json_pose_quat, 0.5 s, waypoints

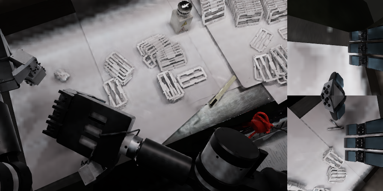R 336 185 63, 14 -11 -98, -89 -46 -8, 27, tips -108 -68 129, -100 -100 127, -74 -117 127, -52 -136 121. L 488 363 119, -9 17 -98, 45 89 12, 43, tips -109 64 133, -109 113 132, -84 132 132, -61 151 125. Camera 288 57 547, 29 -1 -96, -2 -100 0
{"right": {"position": [0.336, 0.185, 0.063], "rotation": [0.010, 0.848, -0.522, 0.090], "gripper": 0.027, "thumb": [-0.108, -0.068, 0.129], "index": [-0.100, -0.100, 0.127], "middle": [-0.074, -0.117, 0.127], "ring": [-0.052, -0.136, 0.121]}, "left": {"position": [0.488, 0.363, 0.119], "rotation": [0.062, -0.225, -0.970, -0.075], "gripper": 0.043, "thumb": [-0.109, 0.064, 0.133], "index": [-0.109, 0.113, 0.132], "middle": [-0.084, 0.132, 0.132], "ring": [-0.061, 0.151, 0.125]}}

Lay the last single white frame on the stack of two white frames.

{"right": {"position": [0.456, 0.061, 0.064], "rotation": [0.065, 0.724, -0.685, 0.054], "gripper": 0.026, "index": [-0.099, -0.100, 0.127], "ring": [-0.052, -0.135, 0.121]}, "left": {"position": [0.488, 0.363, 0.120], "rotation": [0.062, -0.226, -0.969, -0.075], "gripper": 0.042, "thumb": [-0.109, 0.063, 0.133], "index": [-0.109, 0.114, 0.132], "middle": [-0.084, 0.131, 0.132], "ring": [-0.061, 0.150, 0.125]}}
